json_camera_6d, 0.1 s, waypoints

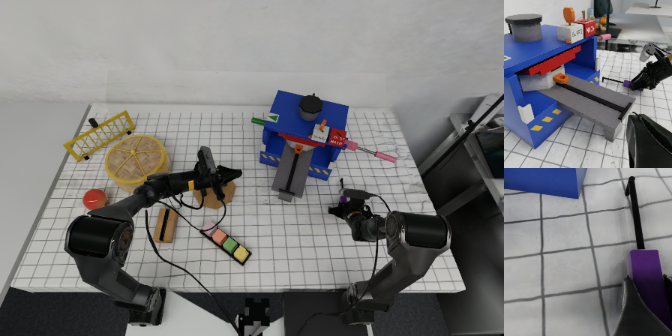R 335 135 985, 6 -20 98, 99 11 -4, 22. L -44 16 817, 92 -15 37, 33 81 -49, 0. Camera 910, 2 -55 -84
{"right": {"position": [0.335, 0.135, 0.985], "rotation": [0.096, -0.974, -0.204, 0.994, 0.106, -0.040], "gripper": 0.022}, "left": {"position": [-0.044, 0.016, 0.817], "rotation": [0.226, -0.569, -0.791, 0.326, 0.809, -0.489], "gripper": 0.000}}

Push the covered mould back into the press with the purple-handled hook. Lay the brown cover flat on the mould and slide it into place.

{"right": {"position": [0.335, 0.136, 0.986], "rotation": [0.099, -0.977, -0.190, 0.993, 0.108, -0.037], "gripper": 0.000}, "left": {"position": [-0.043, 0.016, 0.816], "rotation": [0.222, -0.573, -0.789, 0.324, 0.806, -0.495], "gripper": 0.000}}
